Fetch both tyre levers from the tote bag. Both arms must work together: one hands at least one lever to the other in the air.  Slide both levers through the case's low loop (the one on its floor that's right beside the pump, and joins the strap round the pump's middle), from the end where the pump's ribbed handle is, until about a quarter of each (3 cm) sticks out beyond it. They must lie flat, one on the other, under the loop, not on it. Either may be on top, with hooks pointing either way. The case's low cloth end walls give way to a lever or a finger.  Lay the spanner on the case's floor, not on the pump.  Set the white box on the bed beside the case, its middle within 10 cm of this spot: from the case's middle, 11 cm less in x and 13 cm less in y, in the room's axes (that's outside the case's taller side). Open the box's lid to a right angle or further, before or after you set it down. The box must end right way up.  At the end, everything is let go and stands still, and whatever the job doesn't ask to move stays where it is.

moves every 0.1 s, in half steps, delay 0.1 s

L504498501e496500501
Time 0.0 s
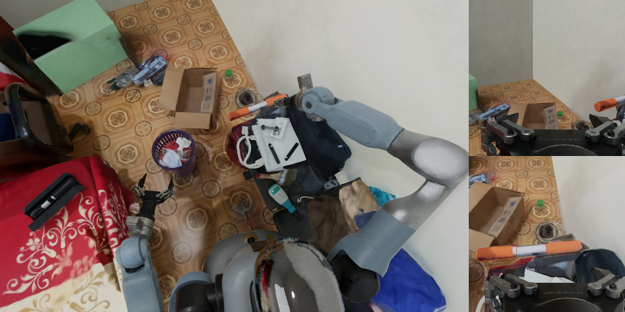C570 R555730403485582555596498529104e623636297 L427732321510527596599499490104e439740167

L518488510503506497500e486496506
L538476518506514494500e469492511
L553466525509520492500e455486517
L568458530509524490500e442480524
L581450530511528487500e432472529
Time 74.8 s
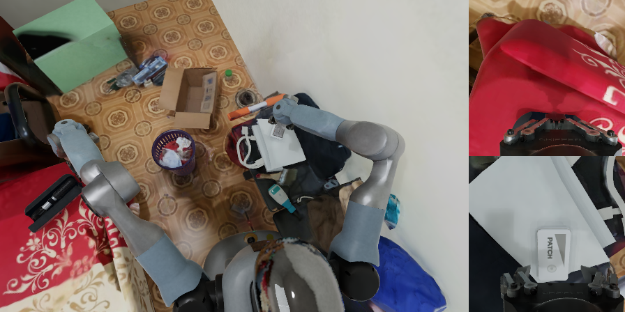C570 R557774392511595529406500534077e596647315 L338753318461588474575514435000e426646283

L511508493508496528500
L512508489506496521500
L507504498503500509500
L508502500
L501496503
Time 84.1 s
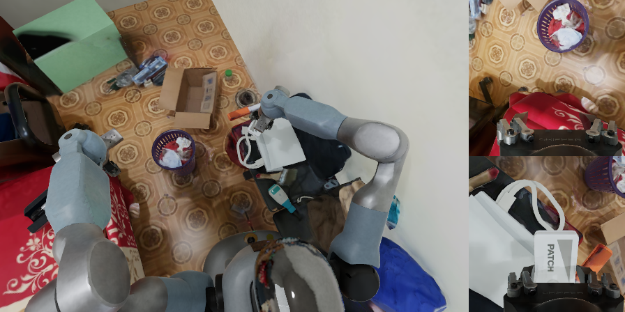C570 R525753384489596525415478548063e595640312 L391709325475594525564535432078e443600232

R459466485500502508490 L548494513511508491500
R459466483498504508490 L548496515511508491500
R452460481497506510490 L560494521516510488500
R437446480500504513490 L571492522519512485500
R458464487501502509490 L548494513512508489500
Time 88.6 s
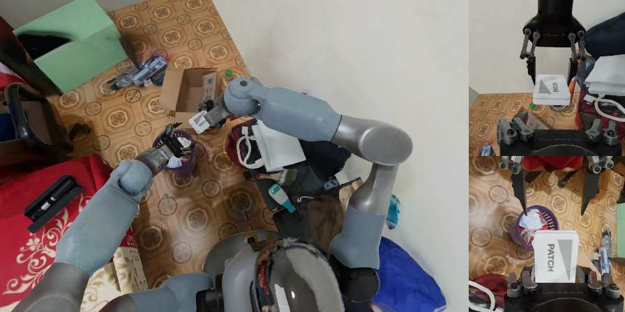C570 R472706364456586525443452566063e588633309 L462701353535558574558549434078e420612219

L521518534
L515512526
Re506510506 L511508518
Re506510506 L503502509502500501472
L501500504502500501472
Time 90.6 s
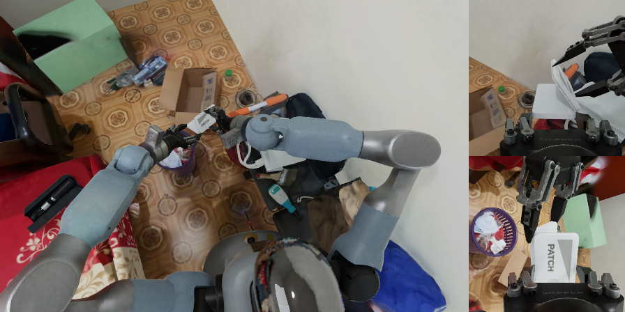C570 R474704364438558553478422559063e608642309 L464708356546561564585490448063e413619230

R508496494515510519490 L505512491478484470490
R507498492515510519490 L506512489478486470490
R505500491515510519490 L503514490478486470490
R505502491511508518490e499496497 L505512491483488474490
R504502493508506515490e490476493 L505510491486490479490
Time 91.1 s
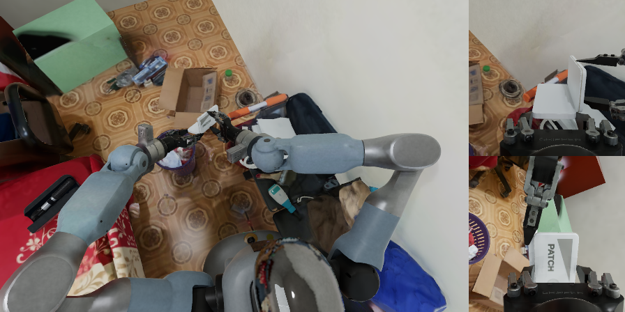C570 R476703363435541564496414551063e611645309 L465711354553560560585463461063e410622231

R501498496507502504490 L504504495491494489490
R499500496 L501504496
hold
hold
hold
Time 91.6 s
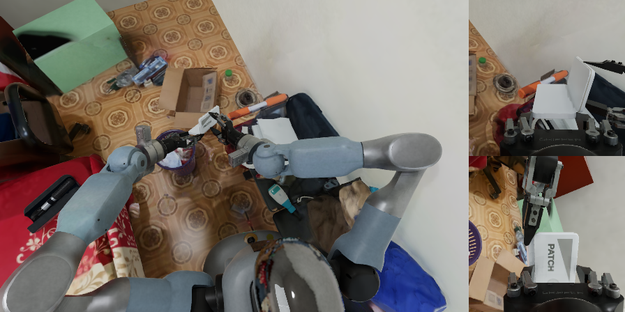C570 R476703363435538566499413549063e610642308 L465711354555559559584458465063e409623231

R499500497500500500516
R498500499500500500516
R498500499500500500513
hold
hold
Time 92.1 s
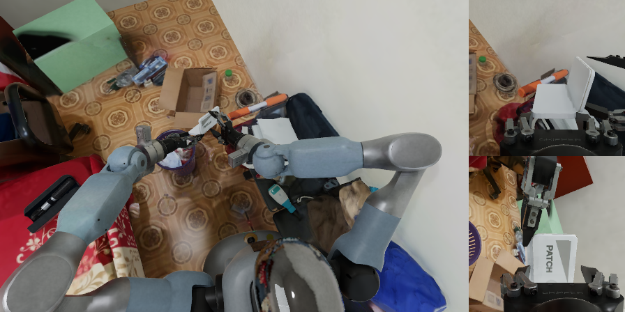C570 R476702363435538566499412548077e611641308 L465711354555560559584457465063e409623231

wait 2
R508498494
R514494488
R518490483e506460475 L479510508
R516490482e499448468 L458520514
R510492488 L440522496504494501490
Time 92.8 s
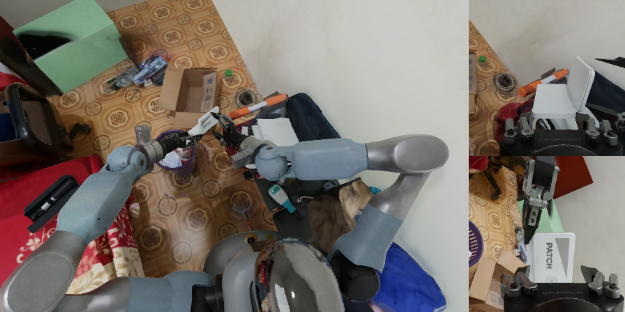C570 R479701360435538566499413549077e611638305 L462713355555560559584458465063e408624230

R506500495 L438518472505490504490
Re484466484 L446512460505490504490
Re477456478 L451508455507490504490
L450508451507488504490
L452508447505488504490
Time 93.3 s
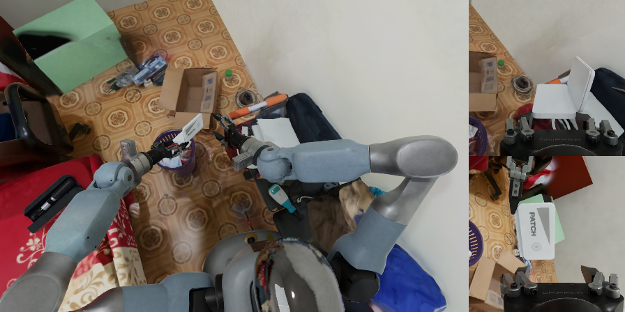C570 R479701359435538566498413548077e608629301 L446718344545559567589464472063e405627217

Re482470484 L469502465503494503490
Re476460478 L469504465503494503490
L459506458507490504490
L450510446506488506490
L468506463503492503490
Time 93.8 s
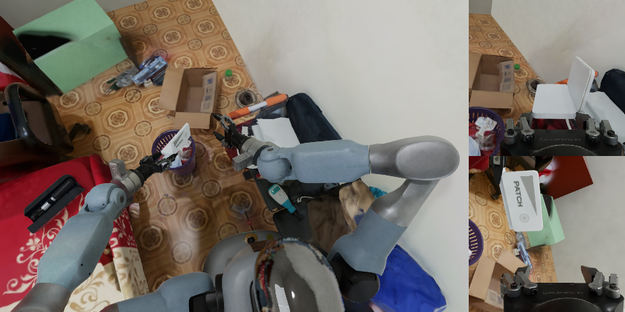C570 R479701359435538566498413548077e606626299 L436720335538558572592469477063e407627206

Re478468483 L467504465503494503490
Re477466480 L459506456505492506490
L449510448506488506490
L470508463503494503490
L468508463503494503490
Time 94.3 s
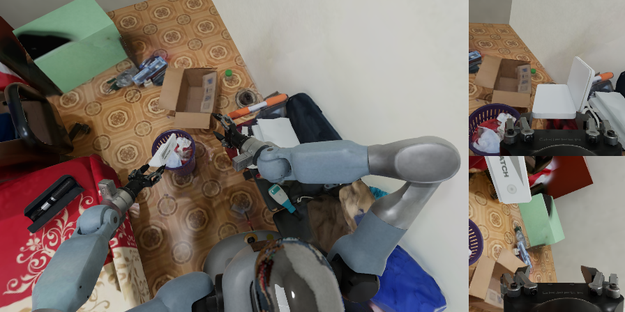C570 R479701359435538566498413548077e604623297 L427722325530557577595473483063e413623196

Re485480487 L457506457505490504490
Re483478486 L450512446505488504490
L469508465503494503490
L467508465503492503490
L457506457506490506490
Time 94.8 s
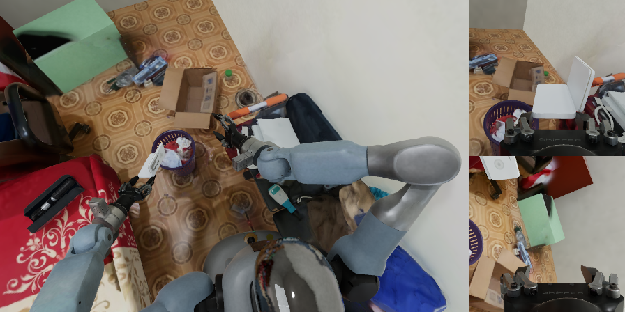C570 R480701359435538566498413549077e602621296 L415724314521554582597478490063e418620191

L448512446505488506490
L467508465503494503490
Re490488493 L467508465503494503490
Re490488493 L457508457505490506490
L445512447506488506490
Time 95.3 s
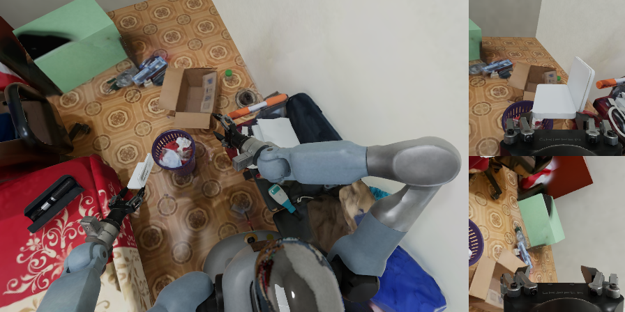C570 R479701359435538566498413548077e601620295 L405727303512551585598483497063e421619187

L465508464505492504490
L463508463503492503490
L454506458505492506490
L443512447505488506490
L461508465503492503490
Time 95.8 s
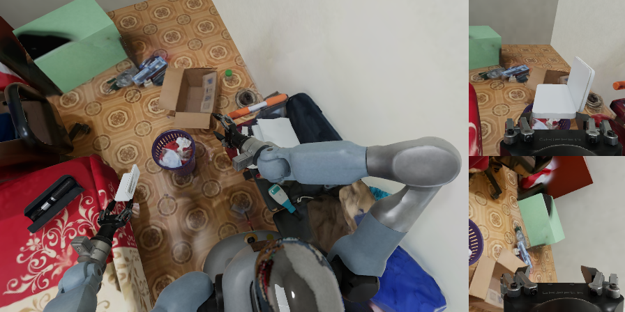C570 R480701359435538566499413549077e601619295 L395729294503548587599486504063e423619185

L463508465503492503490
L456508459506492506490
L448514446506488506490
L465510464503492503490e501522465
L465510466503494503490e503526457
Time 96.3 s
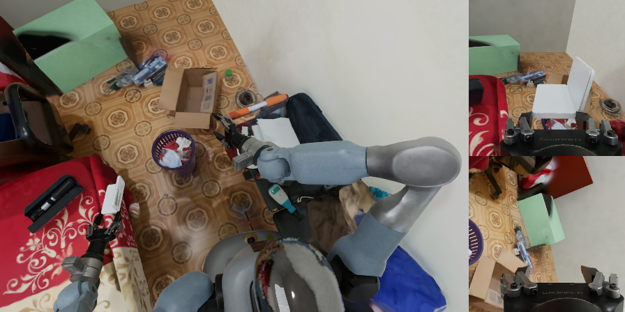C570 R480701359435538566498413549077e601619295 L384731283494545589599490511063e423622181

L454504460506490506490
L445512449506488506490
L465510466503492503490e502530459
L465510466503494503490e505536449
L454504460507490504490
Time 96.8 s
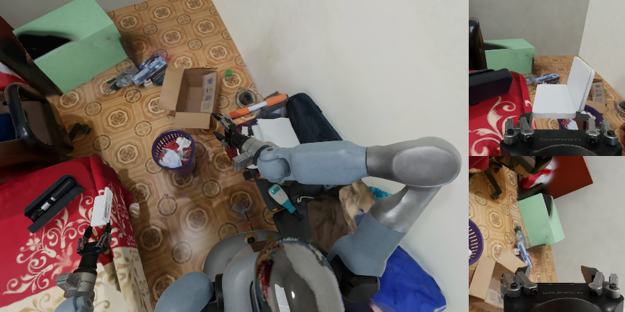C570 R480701359435538566498413549077e601619295 L376733274487542590598493517063e423627173

Re493494496 L442510446506488506490
Re493494496 L465510466505494504490e507536458
L465510466503492503490e512544447
L452504460506490506490
L442508446506488508490
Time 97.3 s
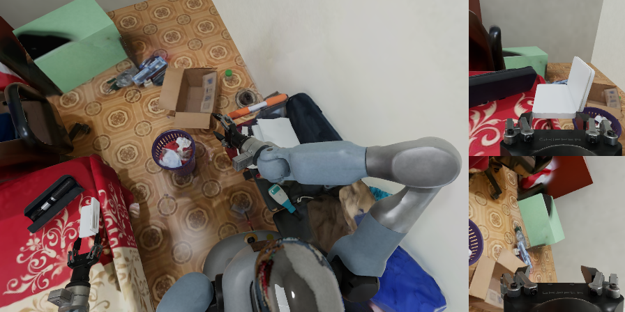C570 R479701359435538566498413549077e600618294 L364735263477537590597497526063e425636163

L461510465505492506490e513542460
L466516468503494503490e512554454
L455516463507490504490
L453520456505490506490
L471538472503494503490e499560470
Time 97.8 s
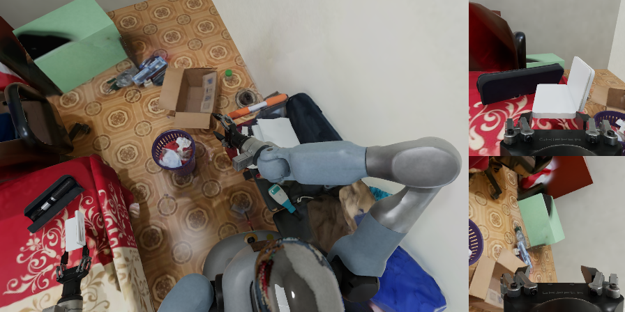C570 R480701359435538566499413549077e600618294 L354739252468532589594500533063e426646155

L483548486e500570466
L487544494
L492538500
L497534501e504550480
L499528502e515554473
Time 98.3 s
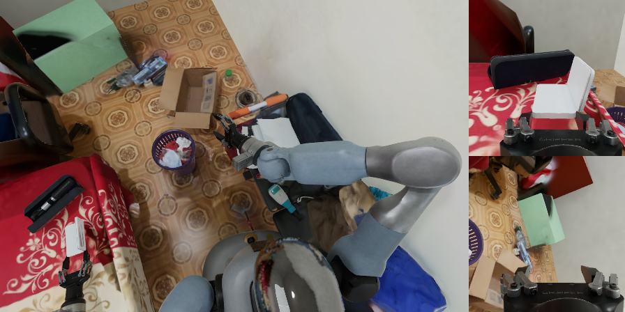C570 R480701359435538566498413549077e600618294 L352750250468533589594500533063e425657151

L493514502
L495514503
L499516502e511534485
L501510503e517538480
L496504501
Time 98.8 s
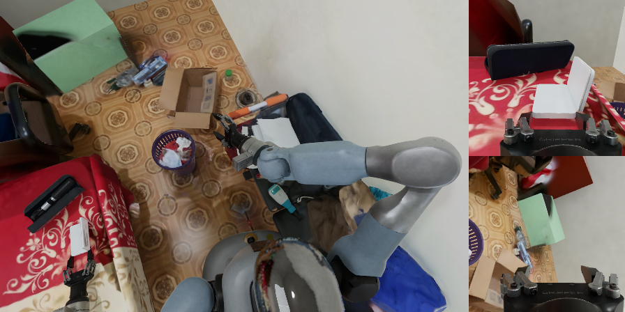C570 R480701359435538566498413549077e600618294 L352754250468532589594500534063e427665147

L497510501
L499512502
L501508504e507522492
L501506504e509520490
hold
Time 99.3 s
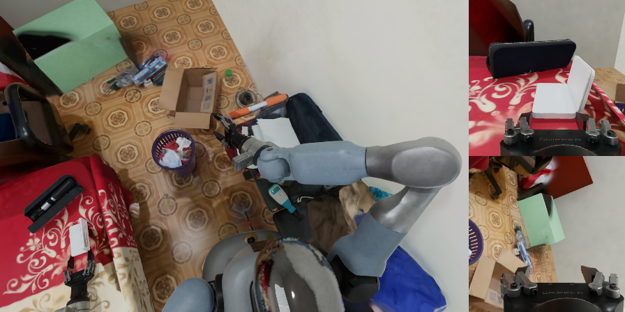C570 R480701359435538566498413549077e600618294 L351755250467531589594500534063e429669146

hold
hold
hold
L502502501500500500526
L502502501500500500526
L500500500500500500521
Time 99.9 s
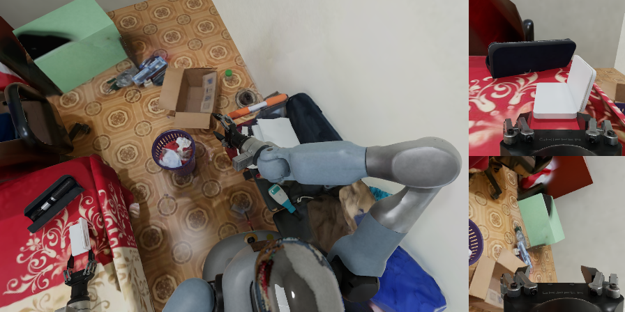C570 R480701359435538566498413549077e600618294 L351756251467531589594500534082e429670145

L500498500502498501506
hold
hold
hold
L504498489
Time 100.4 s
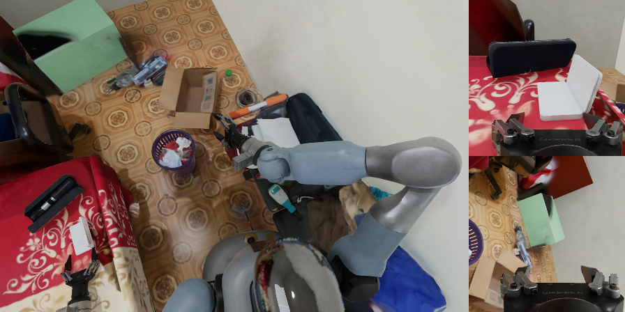C570 R480701359435538566498413549077e600618294 L351756250467531589594500535087e431670144

L507496477
L514482462
L516466455
L512430462e557462478
L508404473e560448483
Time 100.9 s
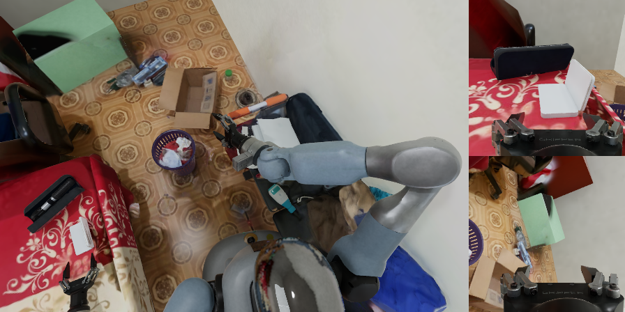C570 R480701359435538566498413549077e600618294 L354746242467531589594500535087e438665142

L507410485
L507436490
L506470495
L501488498
hold
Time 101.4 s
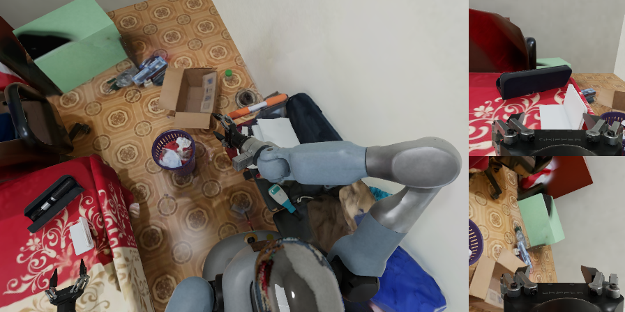C570 R480701359435538566499413549077e600618294 L355735240466530589594500535087e445658140

hold
hold
hold
hold
hold
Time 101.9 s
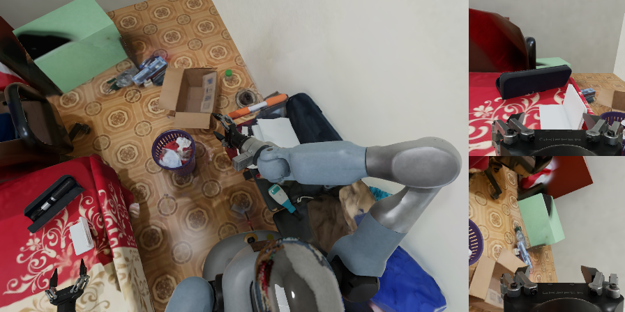C570 R480701359435538566499413549077e600618294 L355735240467530589594500535087e445658140

hold
hold
hold
hold
hold
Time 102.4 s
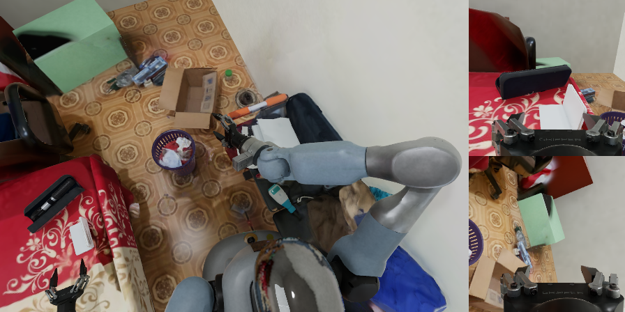C570 R480701359435538566499413549077e600618294 L355735240467531589594500535087e445658140

hold
hold
hold
hold
hold
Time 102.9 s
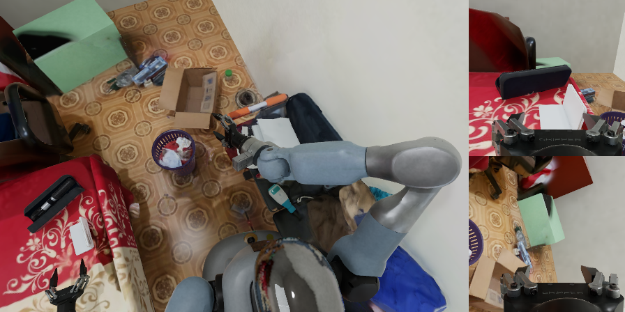C570 R480701359435538566499413549077e600618294 L355735240467531589594500535087e445658140

done
